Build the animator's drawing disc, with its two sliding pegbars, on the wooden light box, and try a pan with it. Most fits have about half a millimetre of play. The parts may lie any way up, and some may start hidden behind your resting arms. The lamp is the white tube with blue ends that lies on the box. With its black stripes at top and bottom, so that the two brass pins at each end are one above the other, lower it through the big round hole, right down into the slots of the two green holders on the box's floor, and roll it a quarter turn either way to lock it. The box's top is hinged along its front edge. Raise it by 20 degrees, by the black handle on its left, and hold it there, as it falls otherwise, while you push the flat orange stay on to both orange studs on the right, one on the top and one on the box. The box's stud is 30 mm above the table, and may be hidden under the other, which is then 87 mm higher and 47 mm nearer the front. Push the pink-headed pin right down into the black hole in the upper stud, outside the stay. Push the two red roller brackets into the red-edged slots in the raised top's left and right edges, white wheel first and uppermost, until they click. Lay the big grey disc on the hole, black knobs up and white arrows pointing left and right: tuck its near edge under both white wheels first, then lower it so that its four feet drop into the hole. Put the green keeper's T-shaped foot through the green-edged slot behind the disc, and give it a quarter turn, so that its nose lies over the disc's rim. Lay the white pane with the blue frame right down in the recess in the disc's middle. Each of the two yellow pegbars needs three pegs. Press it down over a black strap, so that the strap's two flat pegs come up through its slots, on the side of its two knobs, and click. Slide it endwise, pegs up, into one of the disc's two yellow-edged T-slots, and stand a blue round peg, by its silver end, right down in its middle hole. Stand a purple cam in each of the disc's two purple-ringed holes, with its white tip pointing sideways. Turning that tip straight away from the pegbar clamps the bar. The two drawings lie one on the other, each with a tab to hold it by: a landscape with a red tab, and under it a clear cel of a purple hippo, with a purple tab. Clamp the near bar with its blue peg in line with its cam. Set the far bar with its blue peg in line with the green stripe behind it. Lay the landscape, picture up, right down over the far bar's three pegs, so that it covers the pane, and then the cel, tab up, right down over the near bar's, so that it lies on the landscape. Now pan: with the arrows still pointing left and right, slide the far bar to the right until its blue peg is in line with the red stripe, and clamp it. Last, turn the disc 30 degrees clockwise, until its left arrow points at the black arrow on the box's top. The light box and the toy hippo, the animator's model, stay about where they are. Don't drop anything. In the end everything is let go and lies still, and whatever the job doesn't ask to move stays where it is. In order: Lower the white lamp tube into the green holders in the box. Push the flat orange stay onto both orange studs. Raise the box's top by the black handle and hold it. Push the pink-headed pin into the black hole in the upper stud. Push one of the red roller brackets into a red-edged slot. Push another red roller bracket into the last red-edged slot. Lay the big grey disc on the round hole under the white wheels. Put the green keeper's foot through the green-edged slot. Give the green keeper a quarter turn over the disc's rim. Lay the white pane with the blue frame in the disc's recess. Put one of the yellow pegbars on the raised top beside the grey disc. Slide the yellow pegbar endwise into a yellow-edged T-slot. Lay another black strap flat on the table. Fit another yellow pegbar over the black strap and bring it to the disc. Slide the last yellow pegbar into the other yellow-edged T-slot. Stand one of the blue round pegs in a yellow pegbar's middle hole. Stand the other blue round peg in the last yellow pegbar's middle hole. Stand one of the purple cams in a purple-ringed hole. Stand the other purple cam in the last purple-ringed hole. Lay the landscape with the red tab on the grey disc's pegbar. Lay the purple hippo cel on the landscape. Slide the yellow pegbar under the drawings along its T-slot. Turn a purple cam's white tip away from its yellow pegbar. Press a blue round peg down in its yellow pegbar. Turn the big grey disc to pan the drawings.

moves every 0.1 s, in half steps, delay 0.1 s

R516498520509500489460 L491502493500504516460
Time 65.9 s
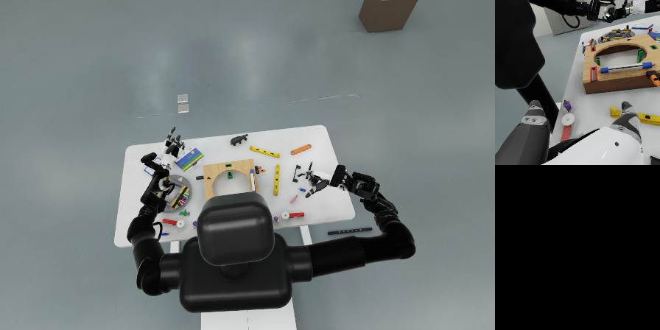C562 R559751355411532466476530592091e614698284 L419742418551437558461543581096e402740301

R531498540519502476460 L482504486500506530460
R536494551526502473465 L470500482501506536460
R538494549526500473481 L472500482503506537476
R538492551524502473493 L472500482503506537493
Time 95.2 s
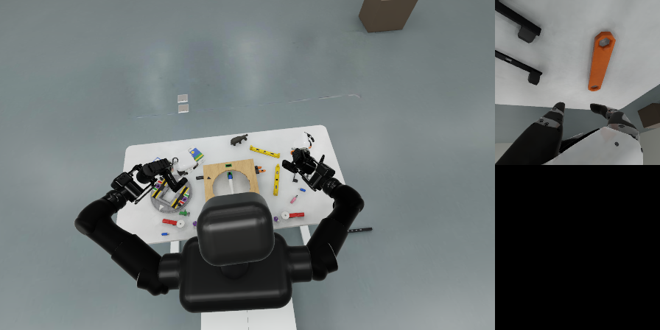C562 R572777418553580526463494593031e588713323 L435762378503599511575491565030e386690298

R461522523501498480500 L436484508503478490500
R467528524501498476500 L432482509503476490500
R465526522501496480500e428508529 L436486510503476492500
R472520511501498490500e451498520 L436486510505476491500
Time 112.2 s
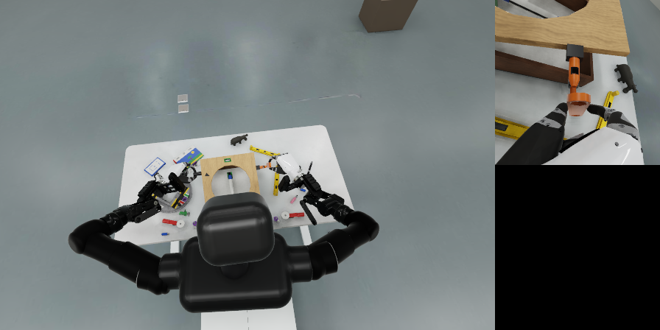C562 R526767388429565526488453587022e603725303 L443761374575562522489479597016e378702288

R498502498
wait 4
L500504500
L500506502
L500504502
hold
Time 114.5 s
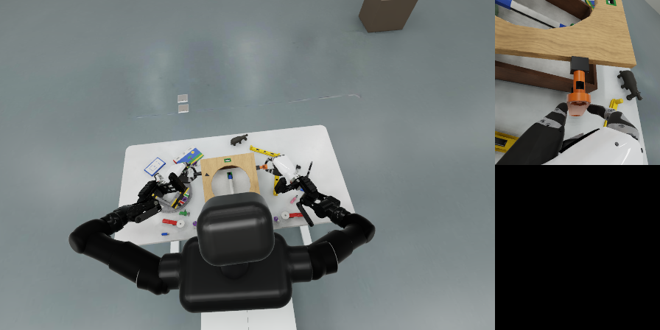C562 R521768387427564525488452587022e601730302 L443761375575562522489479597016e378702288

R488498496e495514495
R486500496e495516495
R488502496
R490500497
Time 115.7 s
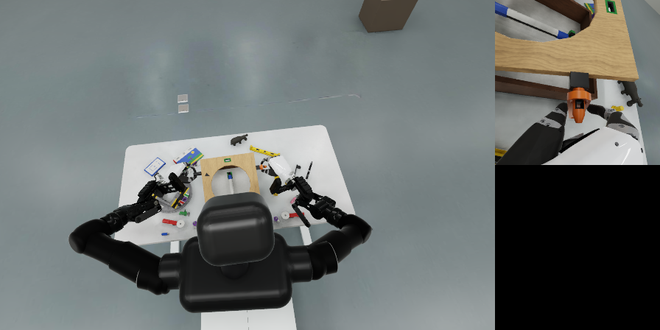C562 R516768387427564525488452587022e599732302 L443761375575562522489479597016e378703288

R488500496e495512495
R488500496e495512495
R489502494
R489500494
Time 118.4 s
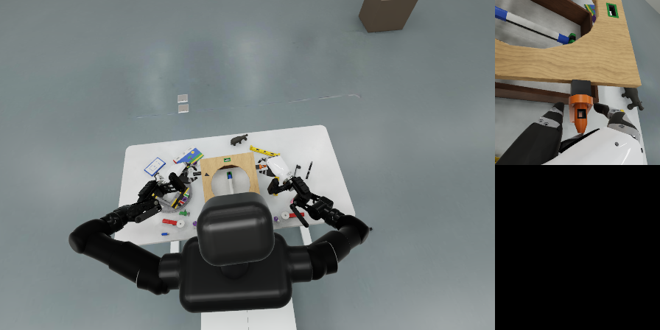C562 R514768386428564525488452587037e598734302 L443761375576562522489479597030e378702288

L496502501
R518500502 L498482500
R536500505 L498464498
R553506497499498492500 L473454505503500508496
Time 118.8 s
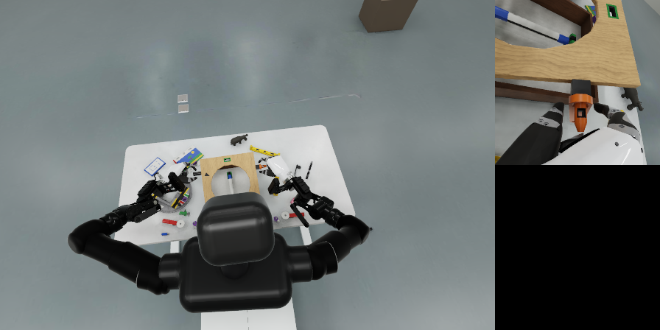C562 R515767386427564525487452587037e598733302 L443759374575562521489480597030e378701287

R560512486498496486500 L446458509504500517500
R540506489497498490500 L458472511504500513500
R528506485498496488479 L454484514504500513500
R523508475498492484479 L440492512504502519500
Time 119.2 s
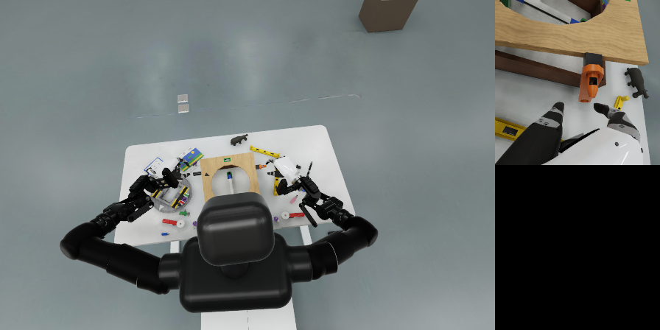C562 R524769384432570522482454587034e603729299 L436753375570568522492478597031e377697283

R530508472499490478491 L423490516505500523500
R520504482500494486500 L452492512504500515500
R520502484500496486500 L452492512504500515500
R523508475498492482500 L440494510504502519500
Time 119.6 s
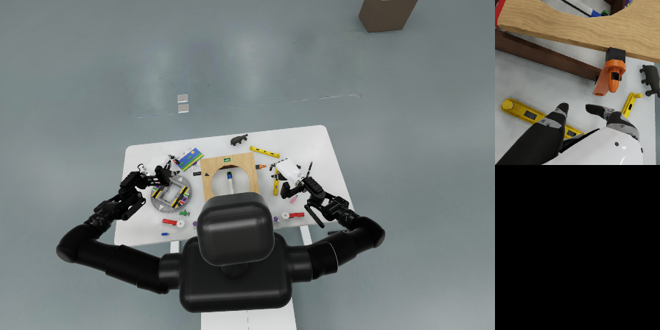C562 R528771379439577518471458586020e606724297 L424752378561576523496474597030e376695280

R528506471499490480500 L424490514503498521500
R520502484500494488500 L452494510502498514500
R518504484498496486500 L454494510502500514500
R523508475496492481500 L440494512503502521500
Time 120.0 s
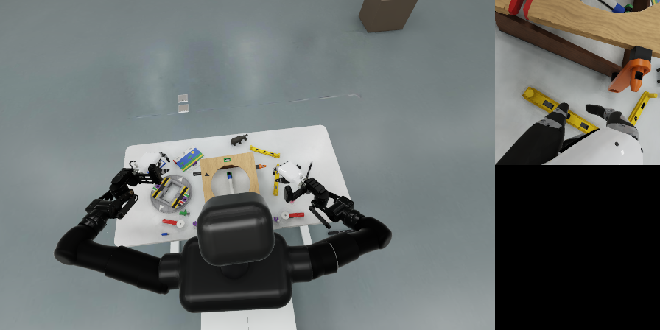C562 R531773375448584513462463585020e609719295 L413751380551583524499472596030e376694279

R528506471499490480500 L425490517505500523500
R520502484500494486500 L452494510502500512500
R518502482500494486500 L453494508502500512500
R521506475498492482500 L438494510503502521500
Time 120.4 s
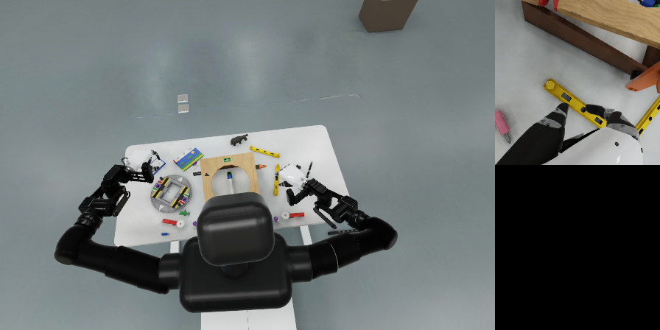C562 R535774370458590509453470583020e611714294 L402750382540588526504470595030e376693279

R526508471497492479500 L428492515503500523500
R518502484500494488500 L457494509502500512500
R523504477498492482500 L469496508501502510500
R533512462498488471500 L461496509502502512500
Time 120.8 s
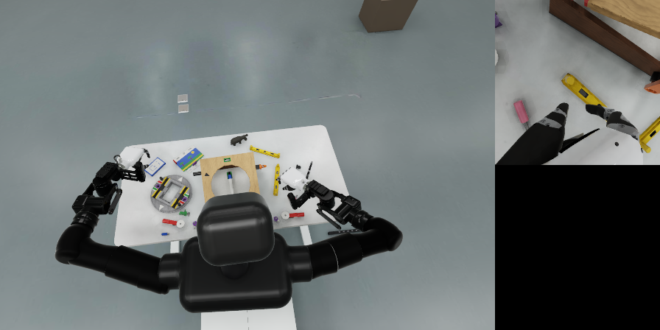C562 R539776364469595505445478581020e612709292 L391749384529592527508469595030e376693279

R540510457498486467500 L459494509502500512500
R540510457496486469500 L467496506501500510500
R523504475498492482500 L483498506501502506500
R521504480500494486500 L490500503501502504500
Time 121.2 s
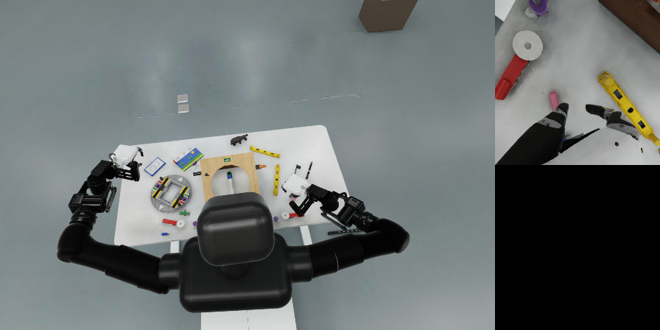C562 R546780356489599501435492575020e613704289 L384749385522593528511469594030e377693280

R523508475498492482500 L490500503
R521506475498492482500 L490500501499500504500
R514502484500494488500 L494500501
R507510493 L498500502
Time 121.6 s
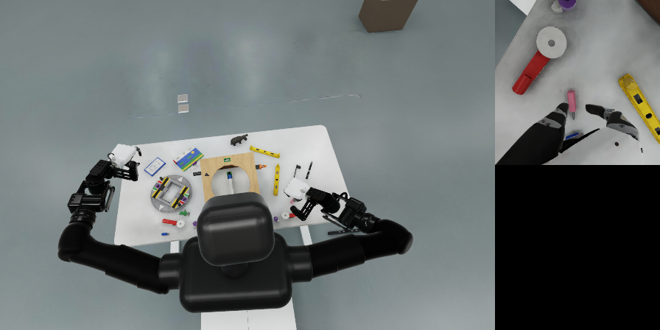C562 R550781351501600500430500572020e614701288 L381748386520594529512469594030e377693280

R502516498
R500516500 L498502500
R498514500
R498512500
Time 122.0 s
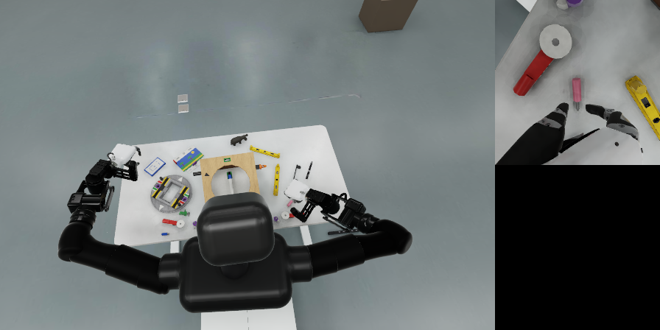C562 R551784351503600500430502571020e613702288 L381748386520594529512469594030e377693281

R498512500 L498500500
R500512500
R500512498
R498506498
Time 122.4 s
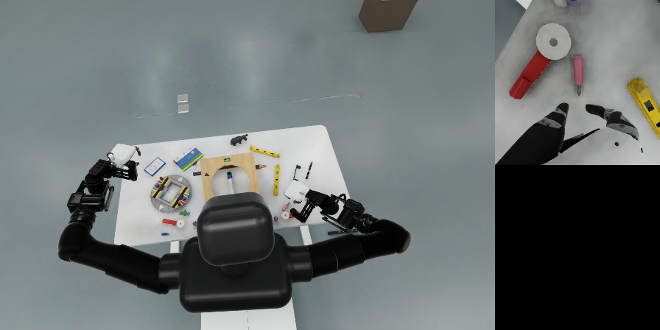C562 R551786351502600500430502571020e613703289 L381748386520594529512469594030e377693281

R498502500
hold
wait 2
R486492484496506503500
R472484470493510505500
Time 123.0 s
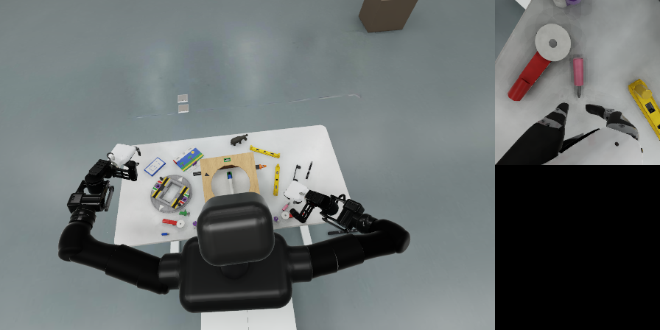C562 R550786350502600499430502572020e613704289 L381748386520594528512469594030e377693281

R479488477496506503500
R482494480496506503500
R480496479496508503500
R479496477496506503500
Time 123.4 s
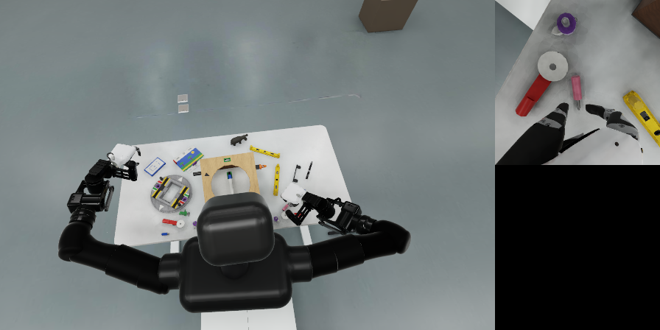C562 R546784346499600496435502576020e613704289 L381748386520594528512469594030e377693281

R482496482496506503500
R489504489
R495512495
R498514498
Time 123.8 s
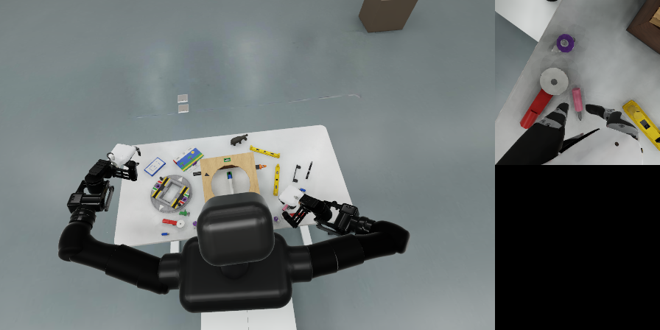C562 R543784343497600494437503578020e613704289 L381748386520594528512469594030e377693281

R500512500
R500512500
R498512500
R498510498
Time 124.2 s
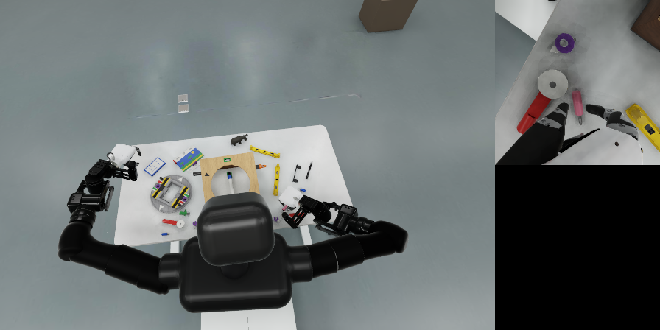C562 R543787343497600494437503578020e613706289 L381748386520594528512469594030e377693281

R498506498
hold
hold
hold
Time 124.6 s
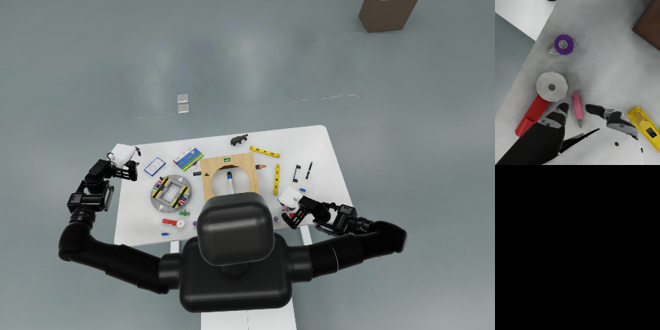C562 R543788343497600494437503578020e613707289 L381748386520594528512469594030e377693281

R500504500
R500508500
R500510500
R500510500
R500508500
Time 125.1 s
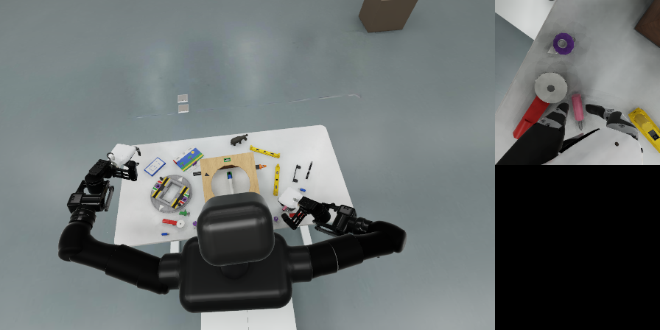C562 R543789343497600494437503578020e613708290 L381748386520594528512469594030e377693281

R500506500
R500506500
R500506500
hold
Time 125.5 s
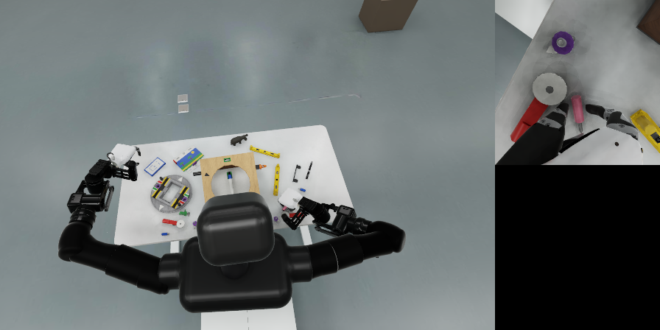C562 R543791343497600494437503578020e613708290 L381748386520594528512469594030e377693281

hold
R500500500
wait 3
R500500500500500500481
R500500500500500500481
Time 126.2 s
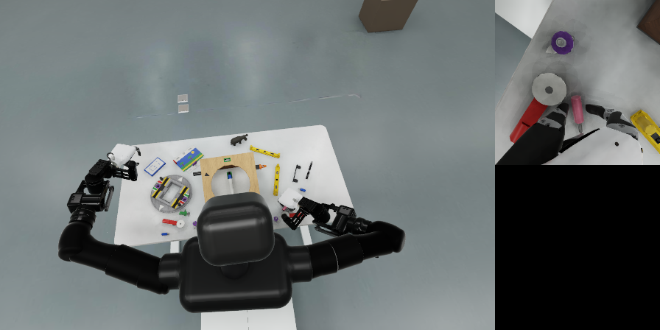C562 R543791343497600494437503578015e613708290 L381748386520594528512469594030e377693281

R500500500500500500493
R500500500500500500493
R500500500500500500493
R500484500
R500470500
R502460502
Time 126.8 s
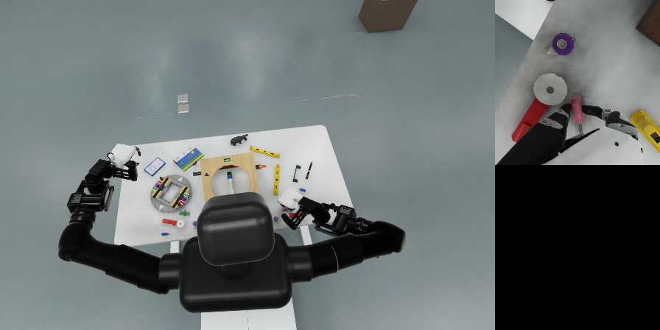C562 R543789343497600493437503578011e613708290 L381748386520594528512469594030e377693281

R502462502
R502476502
R502490502
hold
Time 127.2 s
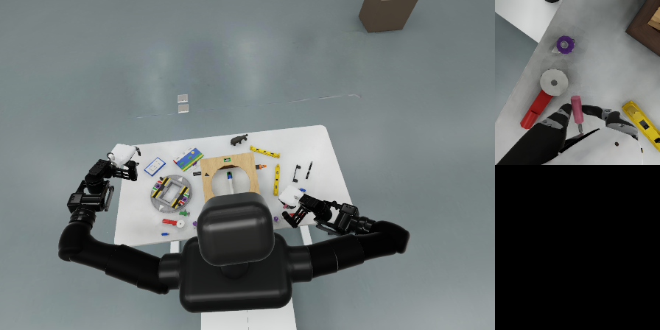C562 R543784343497600494437503578011e613704288 L381748386520594528512469594030e377693281

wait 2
R500472502500500502493
R498446504499502504493
R494452515500508516493
R489468523498512530493
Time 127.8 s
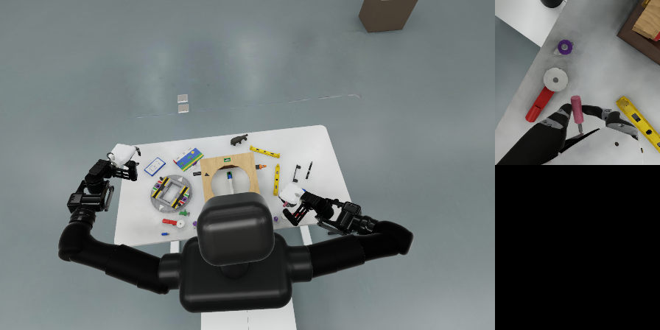C562 R542777344492599493438501579011e614701287 L381748386520594528512469594030e377693281

R490478527498514534493
R491480525496514532493
R489482525496514532493
R489480525496516534493
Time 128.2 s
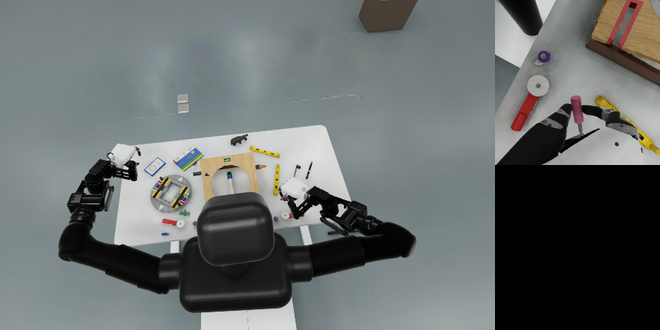C562 R538770349468594493447489584011e614700285 L381748386520594528512469594030e377693281

R487482525496514534493
R485482524496514534493
R483480524495514536493
R483480522495514536493
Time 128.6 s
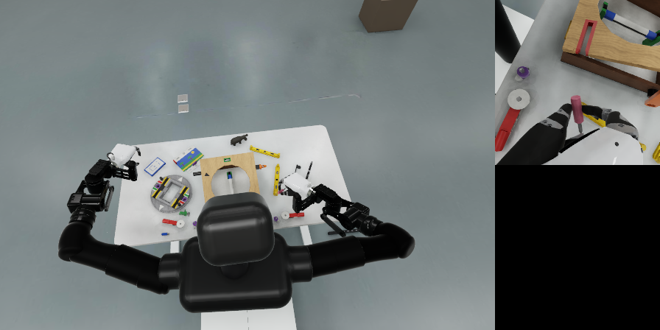C562 R535765355444583495461479590011e614702285 L381748386520594528512469594030e377693281

R483482524496514534493
R483482524496514534493
R481482524497514536493
R481482522495514536493
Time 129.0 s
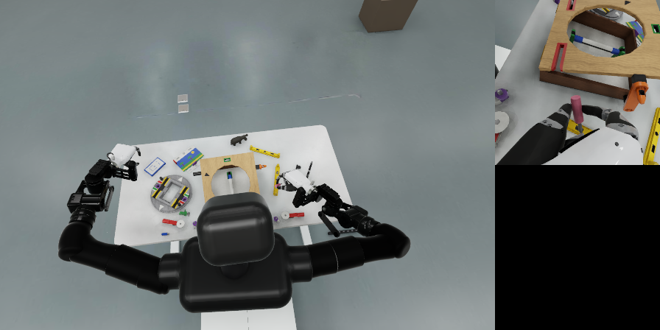C562 R532760360424565500477473594011e614707286 L381748386520594528512469594030e377693281

R481482522495512536493
R481482522496512534493
R481482522496514534493
R479480523495514536493
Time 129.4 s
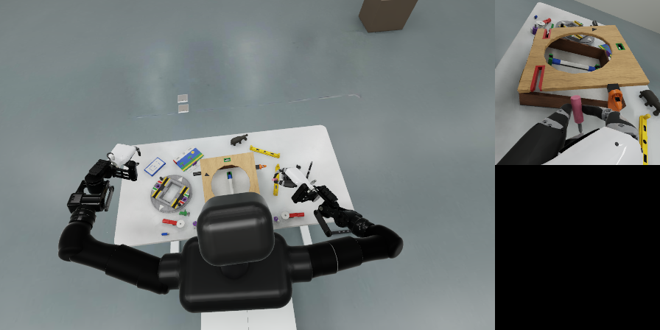C562 R529755365411544506493472596011e612715287 L381748386520594528512469594030e377693281

R479482523495514536493
R479482521495514536493
R479480521495514536493
R479480521495514536493
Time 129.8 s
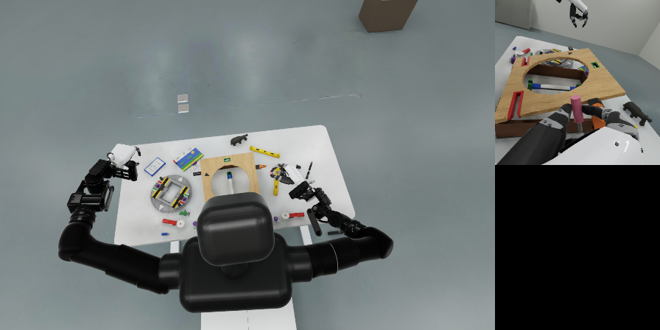C562 R526750371403521515510475596011e609725288 L381748386520594528512469594030e377693281

R479480521495512538493e467568492
R479482521495512538493e461572489
R477492519493514537493
R477486521495514536493
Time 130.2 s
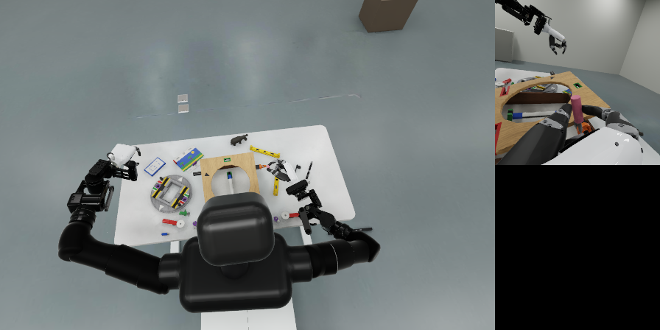C562 R523745376403496525525482595011e603736287 L381748386520594528512469594030e377693281

R484500514497506520493
R491514509499502506493
R499518508e479526487
R498510504e482524484
